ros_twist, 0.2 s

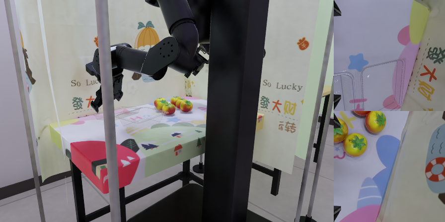R 354 -327 176, 53 16 -84, 27 -96 -1, 107. L 286 297 117, 60 -22 -77, 2 -96 29, 107. Camera -656 837 404, 69 -67 -28, -69 -72 0

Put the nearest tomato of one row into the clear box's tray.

right_twist: {linear: {x: 0.000, y: 0.000, z: 0.000}, angular: {x: 0.00, y: 0.00, z: 0.00}}
right_gripper: {position: 0.107}
left_twist: {linear: {x: -0.187, y: -0.131, z: -0.066}, angular: {x: -0.39, y: 0.72, z: 0.08}}
left_gripper: {position: 0.107}
